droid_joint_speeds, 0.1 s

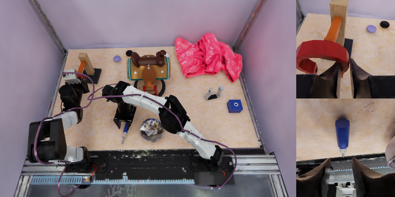R joints 60 141 131 -82 -9 71, 177 122 57, -18 5 -98, -20 -98 -1, 41. L joints 8 80 26 49 5 -5, 408 338 151, 99 3 -10, 4 -99 10, 13. Camera -161 -26 951, 49 2 -87, 0 -100 -3

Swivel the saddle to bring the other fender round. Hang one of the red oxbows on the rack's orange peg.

[0.00, 0.00, 0.00, -0.01, 0.00, -0.01, 0.54, 0.00, 0.00, 0.00, -0.01, 0.00, 0.00, 1.00]
